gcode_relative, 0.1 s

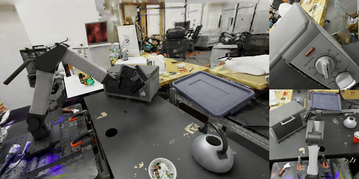R 527 25 144, 78 53 -34, 20 -71 -67, 45. Camera 208 -643 475, 39 82 -43, 88 -47 -10

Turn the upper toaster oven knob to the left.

G91 G1 X8.9 Y-8.2 Z-5.1 A-0.2 B-1.0 C-0.3 S44.8
